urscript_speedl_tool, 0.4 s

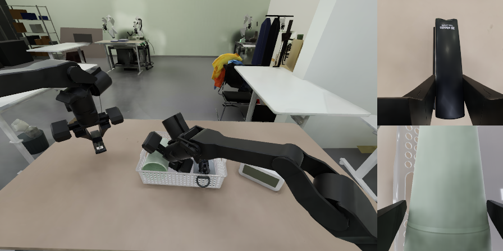R -101 421 411, -60 67 43, 73 68 -5, 86. L -314 337 427, -18 95 26, 81 -1 59, 24. Camera 468, 1 56 83, 100 -1 0

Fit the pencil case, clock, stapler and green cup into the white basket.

speedl(in_tool([0.002, -0.002, -0.013, -0.05, 0.08, -0.08]), a=5) # right
rq_move(0) # right
speedl(in_tool([0.000, 0.000, 0.000, 0.00, 0.00, 0.00]), a=5) # left
rq_move(245) # left
